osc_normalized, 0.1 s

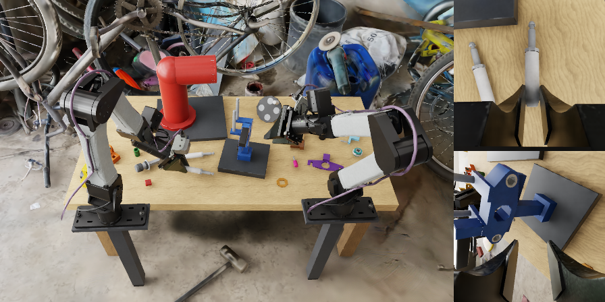R 229 -152 540, 49 68 -54, 18 -69 -70, 38. L 200 128 437, -10 -82 -57, -96 22 -15, 18. Camera -578 26 1402, 66 -3 -75, -4 -100 0

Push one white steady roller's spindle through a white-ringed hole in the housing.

[0.000, 0.000, 0.000, 0.000, 0.000, 0.000, 0.14, 0.096, -0.048, 0.074, -0.031, -0.154, -0.001, 1.00]
